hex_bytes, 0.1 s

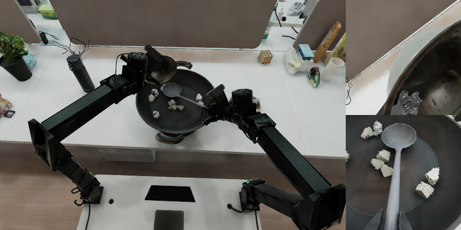R 122 649 473, -56 53 64, 77 3 64, 15. L -122 557 626, 6 38 92, 76 58 -29, 4. Camera 855, -1 83 56, 100 2 0

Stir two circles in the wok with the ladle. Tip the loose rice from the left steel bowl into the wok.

800800800800800800FFF800800800800800800FFF
